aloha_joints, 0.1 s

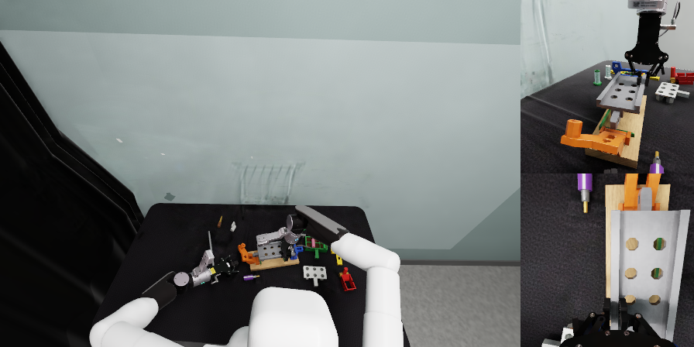R joints 94 15 -114 -64 36 27 60, 487 -38 103, -4 17 -99, 97 23 0, 9. L joints -36 61 79 -79 -59 -28 -26, 451 173 60, 53 -80 -28, -84 -55 -1, 0. Camera -79 65 1197, 70 2 -71, 5 -100 3
[-0.626, 1.064, 1.379, -1.382, -1.029, -0.482, -0.462, 0.00, 1.633, 0.261, -1.983, -1.122, 0.623, 0.468, 1.052, 0.13]

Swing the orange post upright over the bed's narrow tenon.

[-0.639, 1.014, 1.378, -1.361, -1.023, -0.461, -0.439, 0.00, 1.633, 0.260, -1.984, -1.121, 0.622, 0.468, 1.055, 0.00]
